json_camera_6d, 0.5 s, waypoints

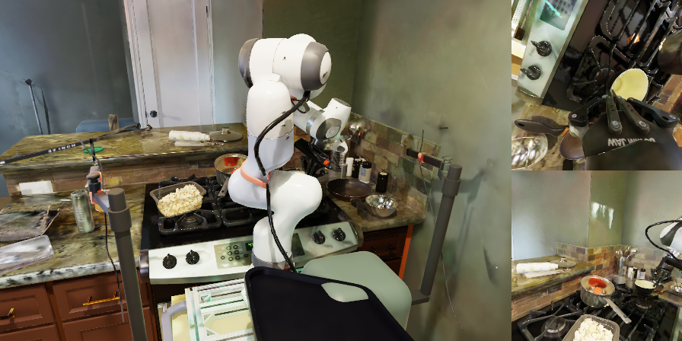R 206 37 1325, -26 79 55, -66 -56 50, 4. Camera 653, 0 -93 -37
{"arm": {"position": [0.206, 0.037, 1.325], "rotation": [-0.708, 0.229, -0.669, -0.656, -0.563, 0.502], "gripper": 0.004}}

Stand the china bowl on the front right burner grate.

{"arm": {"position": [0.209, 0.055, 1.325], "rotation": [-0.706, 0.257, -0.660, -0.663, -0.568, 0.488], "gripper": 0.000}}
